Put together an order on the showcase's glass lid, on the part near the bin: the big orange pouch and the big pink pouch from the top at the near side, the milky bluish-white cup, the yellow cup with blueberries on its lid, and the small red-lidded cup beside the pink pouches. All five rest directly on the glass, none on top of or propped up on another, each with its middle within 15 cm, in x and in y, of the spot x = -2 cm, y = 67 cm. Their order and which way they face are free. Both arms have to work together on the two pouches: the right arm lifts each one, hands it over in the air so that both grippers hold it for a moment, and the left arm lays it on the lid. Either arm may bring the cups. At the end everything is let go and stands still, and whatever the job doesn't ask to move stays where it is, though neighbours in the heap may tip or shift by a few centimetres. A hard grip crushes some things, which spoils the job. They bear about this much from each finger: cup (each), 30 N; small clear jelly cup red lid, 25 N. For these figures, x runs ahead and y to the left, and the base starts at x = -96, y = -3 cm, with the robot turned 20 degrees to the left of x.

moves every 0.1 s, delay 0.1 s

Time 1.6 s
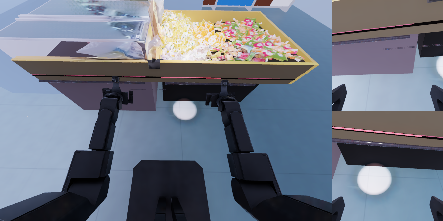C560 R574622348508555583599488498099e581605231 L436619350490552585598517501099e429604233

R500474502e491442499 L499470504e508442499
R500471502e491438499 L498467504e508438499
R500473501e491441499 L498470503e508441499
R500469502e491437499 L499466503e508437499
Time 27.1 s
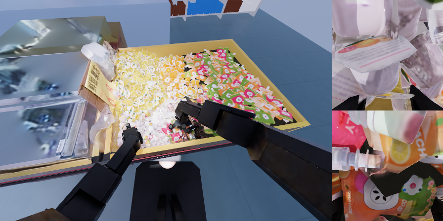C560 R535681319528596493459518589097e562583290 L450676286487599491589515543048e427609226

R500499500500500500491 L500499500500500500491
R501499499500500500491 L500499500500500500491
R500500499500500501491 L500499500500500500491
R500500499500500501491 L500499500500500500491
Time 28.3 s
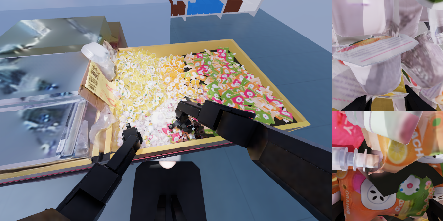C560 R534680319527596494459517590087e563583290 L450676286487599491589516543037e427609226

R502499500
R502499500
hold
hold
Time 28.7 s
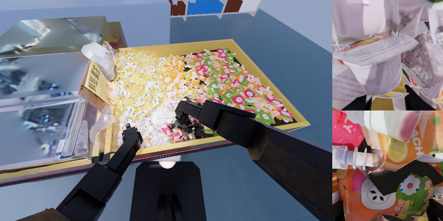C560 R535680320527596494459517590087e563583290 L450676286487599491589516543037e426609226

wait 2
R500493500 L501495499500504500500
R500486500 L501490497500508500500
R498481500 L502484495501513500500
R495479499500500503500 L501480492501516501500
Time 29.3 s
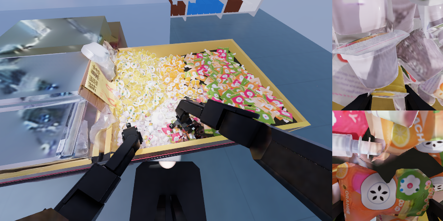C560 R536676320529595495459517590087e568582289 L451672287488599492593514535037e423608226

R493472498499498510500 L498469493508512503500e473489492
R494465498498496515500 L496460494515506504500e475489484
R491456500499496518500 L496444499521505504500
R482452499499497521500 L499434502525503502500
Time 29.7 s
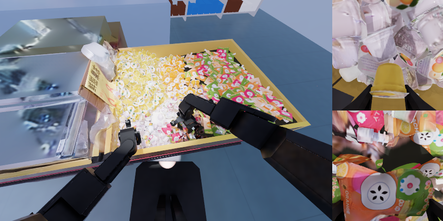C560 R534661318509599491453512587087e581580287 L449653288481597517595514529037e415604222

R471457498497501525500e527485501 L497429507527505501500
R469465496493506527500e522485502 L494430508527506501500
R475468499494506524500 L488430510527505503500
R471469495492508525500 L488431509525505502500
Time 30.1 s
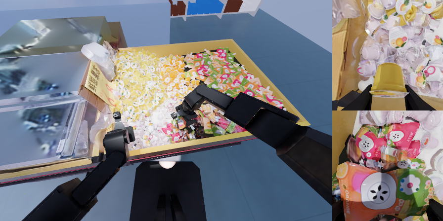C560 R523648316475595483456504590087e590578285 L447628294480584550596507527037e408600216

R465468494492509526500 L478434511527506502500e472479481
R465471491491508526500 L467436513529505503500e464470478
R466473489490508527500e505506490 L450451508518501503500
R466473493491509526500e503508490 L441459510510500503500
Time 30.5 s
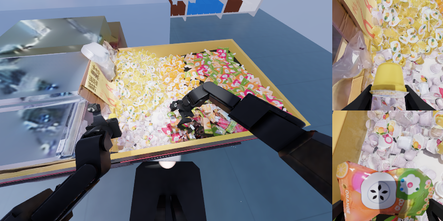C560 R507635314437574478467500594087e593580282 L437606300485562577598498521037e395589211

R467474491491508524500 L430467511506497504500
R462475489490508526500 L428477508502496503500e464449479
R460476489491507527500 L425487507500495504500e475455473
R454474491491507528500 L420495506499494504500
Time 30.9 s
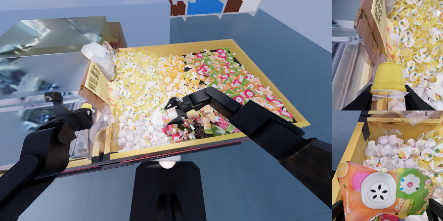C560 R496624311412543480479502598087e592585276 L412596305483557580597496523037e380571205

R453476491490508527500 L418500506498494504500
R455479491490508526500 L416500506498493504500
R459483491490507524500 L423508505495494502500
R460485493490507523500 L430516504493495501500
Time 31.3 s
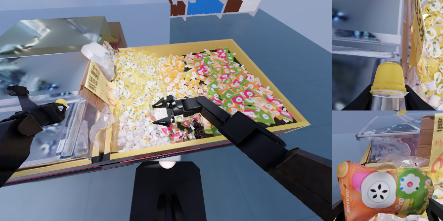C560 R477613308401499488488508599087e581595270 L382598310480560577596498527037e375560200

R465488496492506519500 L448526503491496500500e494493508
R470491496492505516500 L461532501489496500500e496499513
R479495498494504511500 L478525503493497499500
R484498498496503506500 L489521502495499499500
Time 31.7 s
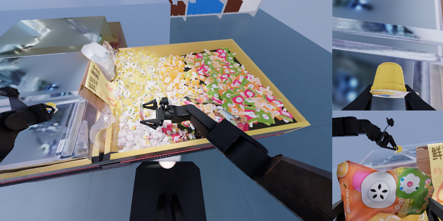C560 R469609307402479495492513599087e574599266 L369607311477567570595500531037e374558202

R491500499498501503500 L495516501497500500500
R494500499 L496512501
R494501501 L498506500
R494499500 L499503500
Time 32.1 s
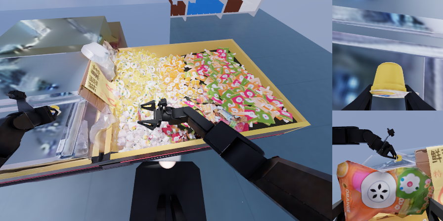C560 R468609307403477496493514599087e572601265 L368612311477569568595500531037e374559204

R494499500
R495498500
R498499501
hold
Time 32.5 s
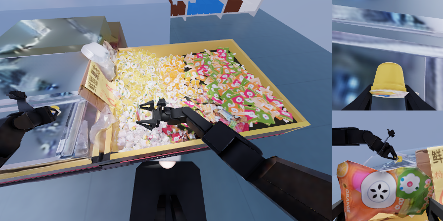C560 R467609307403477496493515599087e571601265 L368612311477570568595500531037e374559204

hold
hold
hold
hold
L500499500500501500540
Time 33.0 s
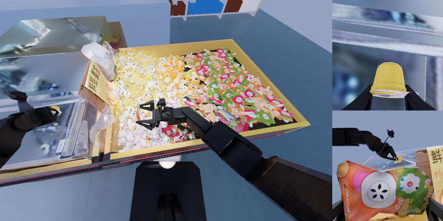C560 R467609307403477496493515599087e571601265 L368612311478569568595500531044e374560204

L500499500500501500540
L498499499500500500538
L498499499500500500518
L498499499500500500507
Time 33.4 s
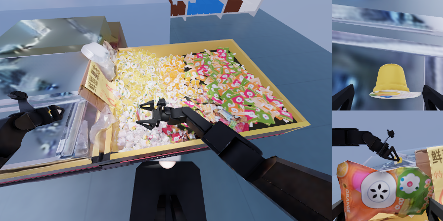C560 R467609307403477496493515599087e571601265 L368612311478569569595500530086e374559204

hold
hold
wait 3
L501492497
L502484494501500500500
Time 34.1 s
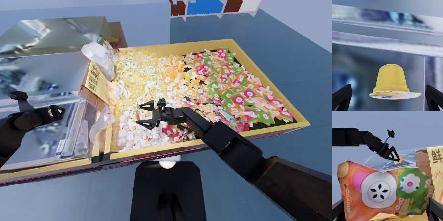C560 R467609307403477496493515599087e571601265 L368612311478570568595500530086e373558203

L508469489503500501500
L515459487505501501500
L533465488500507500500
L545476488494511498500
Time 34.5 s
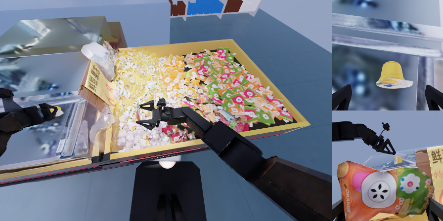C560 R467609307403477496493515599087e571601265 L371601306478569569595501530086e373554199

L561485491490514497500
L568489493490514498500e493494516
L570496496493513491500e499508514
L562499499498509483500
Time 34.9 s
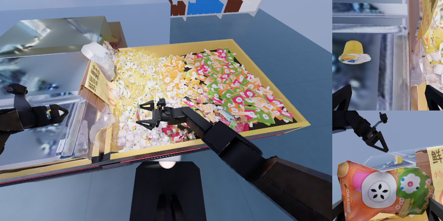C560 R467609307403477496493515599087e571601265 L394598302494580560599498513086e372552201

L549500500500503476500
L544504497500500470500
L540504498501498469500
L536503501501497470500
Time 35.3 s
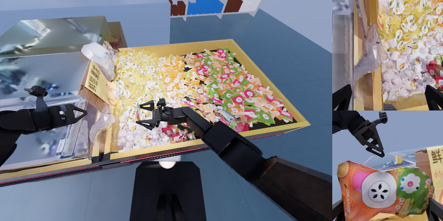C560 R467609307403477496493515599087e571601265 L416600299532577556589455511086e377564200

L536503503501497470500
L537505502501496470500
L539506501500497470500e541547492
L541507501500497469500e544545493
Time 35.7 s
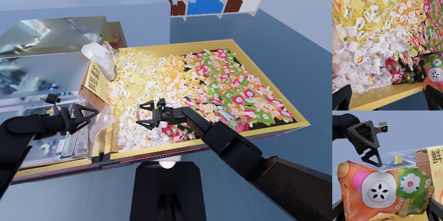C560 R467609307403477496493515599087e571601265 L430602299556561555567427513086e387577196

L542506503501497468500
L541508502499498470500
L542508501498498470500
L542507501499498471500
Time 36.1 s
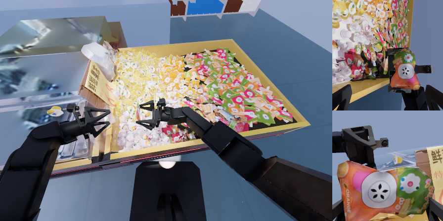C560 R467609307403477496493515599087e571601265 L447603299576529558525404516086e404591194

L535507501499499476500
L529506502499499481500
L520503502500499487500
L517501501500500490500
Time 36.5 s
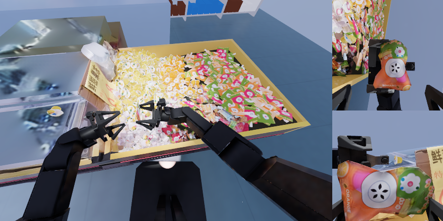C560 R467609307403477496493515599087e571601265 L455605299580513559504402517086e413597192

L511499501500500494500
L508498502501500497500
L507498502
L507498502
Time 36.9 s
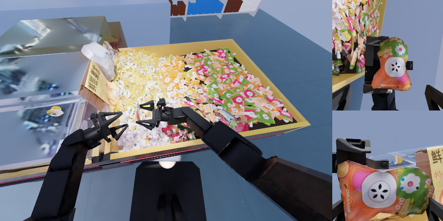C560 R467609307403477496493515599087e571601265 L456606298580511559501401517086e416598192

L507498502
L507498502
L505498501
L502499501
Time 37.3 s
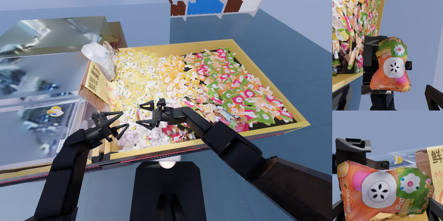C560 R467609307403477496493515599087e571601265 L457606299581509559499401517086e417599193

hold
hold
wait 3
L506500505
L512500510
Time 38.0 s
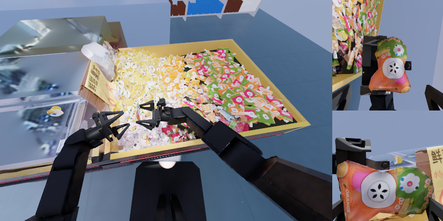C560 R467609307403477496493515599087e571601265 L459605300581508558498401516086e419601195

L518499515501499499500
L520500518
L519501515
L515500513
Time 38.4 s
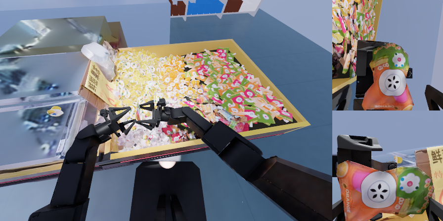C560 R467609307403477496493515599087e571601265 L467605306580507559497401516086e422604199

L511501509
L509501508
L505501504
L501501502
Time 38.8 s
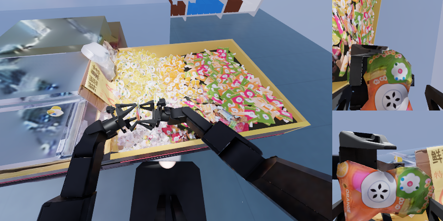C560 R467609307403477496493515599087e571601265 L470605309581506559496401515086e424605202

hold
hold
L499501500500499501495
L499501500500499501495
L500500500500500500490
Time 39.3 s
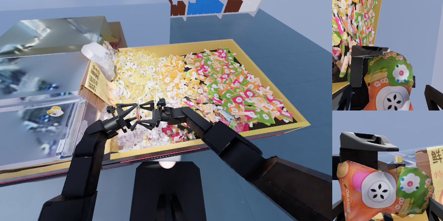C560 R467609307403477496493515599087e571601265 L470606309580507559497401516082e424605203

L500500500500500501490
L499500500500500501490
L500499499500500500490
L500499499500500500490
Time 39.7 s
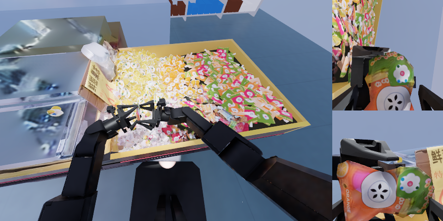C560 R467609307403477496493515599087e571601265 L470606309580507559497401516064e424605203

L500499499500500500490
L500499499500500500490
L500499499500500500490
L499499499500500500490
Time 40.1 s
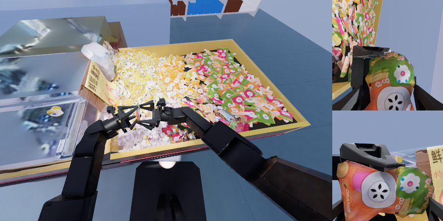C560 R466609307403477496493515599087e571601265 L470606309580507559497401516058e424605203

L499500500500500500490
L499500500500500500495
L499499500500500500495
L499499500500500500495
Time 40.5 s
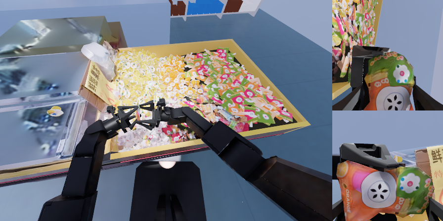C560 R466609307403477496493515599087e571601265 L470606309580507559497401516057e424605203

L500499500500500500505
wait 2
R500500499500500500514
R500500499500500500513
R500500500500500500509
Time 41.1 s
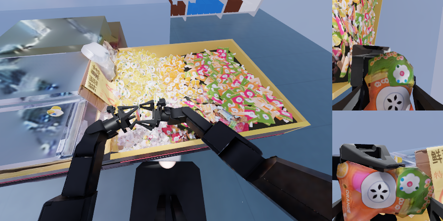C560 R466609307403476496493515599097e571601265 L470606309580507559497401516057e424605203

hold
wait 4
R509500501
R518500502
R537501504499501499500 L491498499
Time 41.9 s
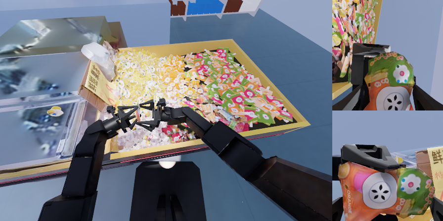C560 R469608306403476495491515598098e575600264 L470606309580507559497401516057e423605203

R556505506499502498500 L483496498
R553509505494506487500 L469493495499500503500
R540509501487509478500 L452491493499499507500
R532502492487509479500 L442488487499498518500
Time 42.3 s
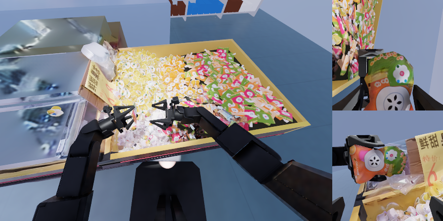C560 R485613309400495506504528596098e586599259 L461604308580510559499401517057e417601201

R531500490487508478500 L441488483498498527500
R532499491487508478500 L441483481499500532500
R531498491488507479500 L442481482499500531500
R529498490488507479500 L443483482498500531500
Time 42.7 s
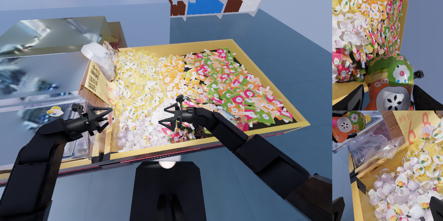C560 R497618308407532516530544585098e598597250 L437601302569541560536409522057e399588196

R530499492487508478500 L443487482497500530500
R529498492487508479500 L443489484498500530500e470458486
R528499493487508479500e507496495 L442493485497499530500e476460487
R528501494487508478500e502498500 L444495487497499529500
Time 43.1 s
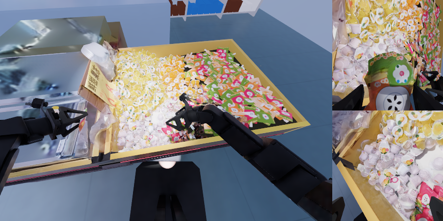C560 R509622305427567515557547567098e603595247 L413599296543568559570433526057e385571191

R527502497488508478500 L443497488497500530500
R527503498488511481500 L442499489496500529500
R528503503490516483500 L439503489496498529500
R528507499489516483500 L442505491496498529500
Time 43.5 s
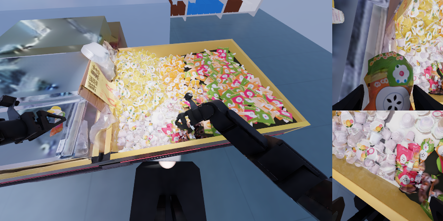C560 R525627305456589510583536542098e603594250 L390599292509582557591470528057e379558188

R526508499488516483500e505486526 L448506491495498527500
R524508504489516483500e505481534 L459511494495499518500e493487503
R531510505489513481500 L467517496495500510500e496494504
R532514504490513483500 L475525498496499504500
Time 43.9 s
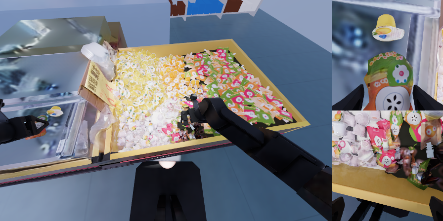C560 R535632305481598499597519512098e603589260 L371604289484583553595498530057e376552188

R528514503492511486500 L484531499495499500500
R523508504494507489500 L491525501496500500500
R518506503496505492500e507480519 L493515505
R512503501498502496500 L496510504
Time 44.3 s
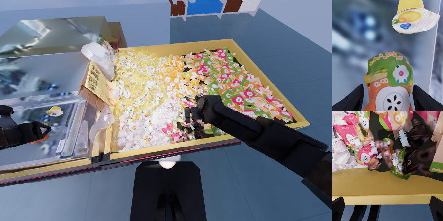C560 R540635306492599493600508502098e604583268 L369614288485586549595499531057e376553190

R510501501 L497508504
R509501500e507489505 L498503503
R508500500e506490506 L499500503
R510498502501500497500 L499498503
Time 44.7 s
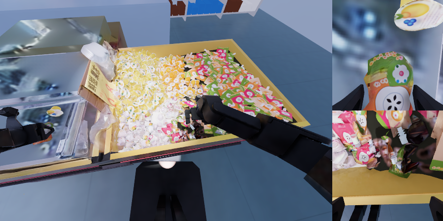C560 R540635305492599492600508502098e605581270 L368615289484586549595499531057e376554190

R507499501 L499498503
R505500500 L499498503
R503499500 L499498503
R502499500 L499499503
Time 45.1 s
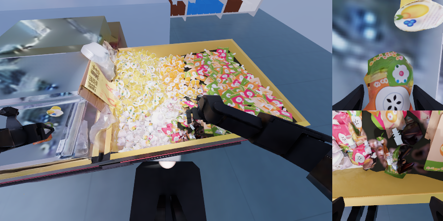C560 R542635306494600492600506501098e606580271 L368615289484586549595499531057e376554191

L499499502
L499498501
L499498501
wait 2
L500499500499500500519
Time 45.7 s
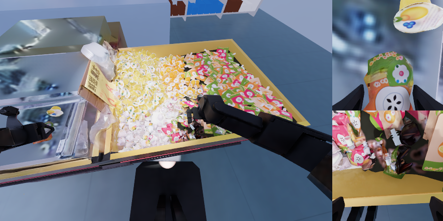C560 R542635306494600493600506501098e606579271 L368615289484586549595500531057e375554191

L500499500499500500519
L500499501500500500512
hold
hold
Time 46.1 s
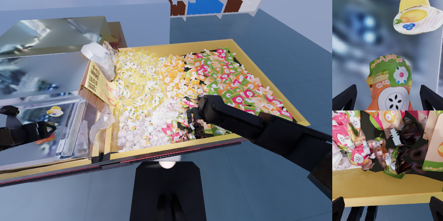C560 R542635306494600493600506501098e606579271 L368615290484585549595500530074e375553191

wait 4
L501492497
L502484495501500500500
L506469494504500500500
L509458491505500500500
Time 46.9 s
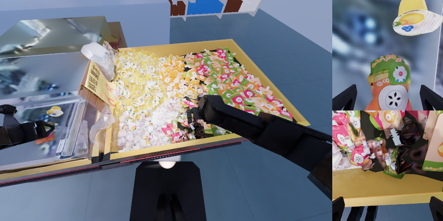C560 R542635306494600493600506501098e606579271 L368610289483585550595501531074e375552190

L524463496505504500500
L536473501504508500500
L554484508504512500500
L564491513503513501500e498510513
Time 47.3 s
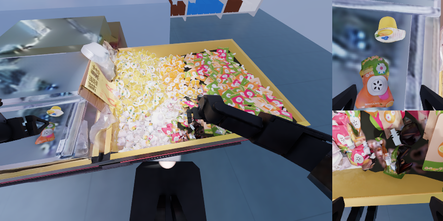C560 R542635306494600493600506501098e606579271 L382598290486582556598501522074e376553190

L575498516502514500500e495517526
L576496521505512499500
L576500518505510499500
L576501518505509499500
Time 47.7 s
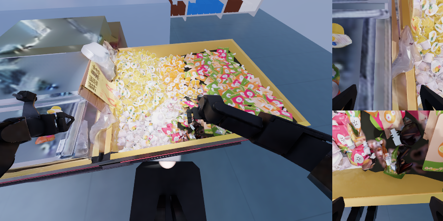C560 R542635306494600493600506501098e606579271 L404599297490579561599502513074e376561200

L578504516504507498500
L578508515504506496500e534563544
L581515514503506494500e547567537
L576516514504504495500
